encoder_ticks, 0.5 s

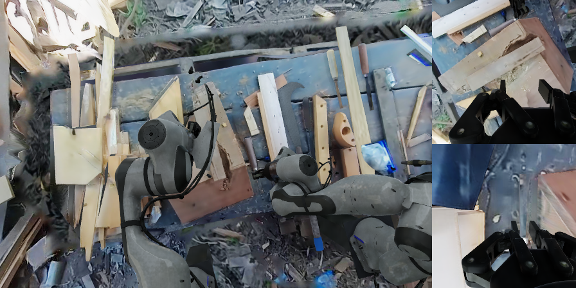R joints 8 27 36 -140 30 176 8, 367 6 20, 0 39 -92, 0 92 39, 28. L joints -19 -1 6 -109 -14 105 -72, 518 206 345, -10 -22 -97, -88 48 -2, 60. Camera 450 156 1424, 6 -1 -100, -26 -97 0
2140,2354,2463,456,2395,4054,2137,28,1831,2038,2115,806,1888,3245,1233,60

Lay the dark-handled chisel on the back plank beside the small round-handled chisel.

2139,2354,2464,456,2398,4054,2136,0,1831,2038,2115,806,1888,3245,1233,60
